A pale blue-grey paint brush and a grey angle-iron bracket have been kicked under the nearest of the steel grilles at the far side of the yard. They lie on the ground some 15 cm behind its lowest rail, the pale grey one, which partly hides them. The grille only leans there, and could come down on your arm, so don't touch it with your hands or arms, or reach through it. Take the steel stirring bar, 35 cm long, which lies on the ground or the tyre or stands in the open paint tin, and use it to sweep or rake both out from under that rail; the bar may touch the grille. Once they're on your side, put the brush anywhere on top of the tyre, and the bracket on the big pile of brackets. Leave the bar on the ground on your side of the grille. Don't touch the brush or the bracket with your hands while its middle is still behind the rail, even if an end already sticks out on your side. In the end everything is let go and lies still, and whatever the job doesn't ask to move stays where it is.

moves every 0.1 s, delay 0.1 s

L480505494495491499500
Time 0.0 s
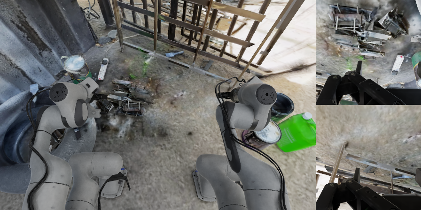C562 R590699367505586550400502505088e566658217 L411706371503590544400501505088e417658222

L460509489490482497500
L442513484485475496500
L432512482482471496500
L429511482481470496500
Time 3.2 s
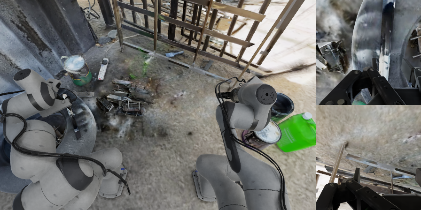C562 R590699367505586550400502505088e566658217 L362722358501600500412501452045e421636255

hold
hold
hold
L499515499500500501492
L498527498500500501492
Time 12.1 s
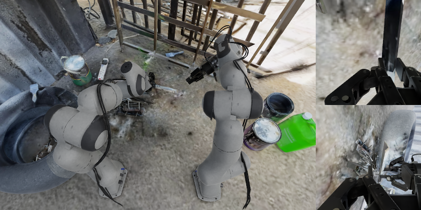C562 R541725408419547465460412473050e567648328 L489745415536589527532461586025e428634301

R485502496503502502495 L508495507
R490498497503502502500 L507494506
R494495498503503502500 L507494505
R496493499503503501500 L507494505
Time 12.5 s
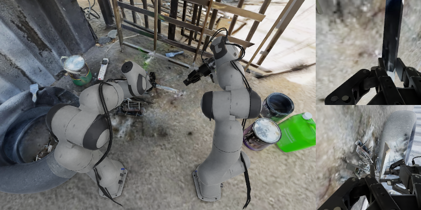C562 R537728407419547465461412474045e566648327 L489745416536589528534460585025e429634302

R496493499503502501500 L506495504
R495493499503502501500 L506495504
R495494499503502501500 L506495504
R495494499503502501500 L506495504
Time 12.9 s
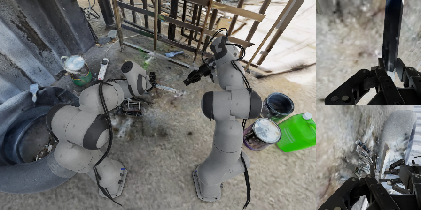C562 R538727407419547465461412473045e566648327 L490745416537589528534460585025e429634302

R495494499503502501500 L506495504
R495494498503502501500 L506496504
R495494498503502501500 L505497503
R496494498502502501500 L504499501
R497496498 L503500500
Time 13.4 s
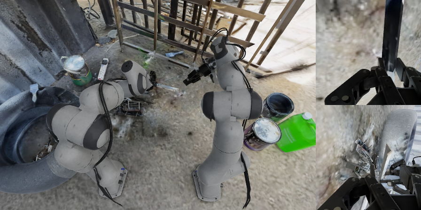C562 R537727407419547466461412473045e566647326 L490744417538588528532459585025e429634302

R497497499 L502500500
R497497499
R497497500
R497497500
R497497500
R497497500
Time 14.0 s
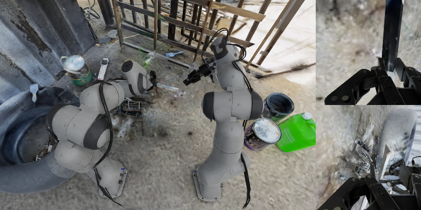C562 R537727407418547466461412473045e566647326 L491744417538588528532459585025e429634302

R497496500
R497496499
R498497499
R498498499
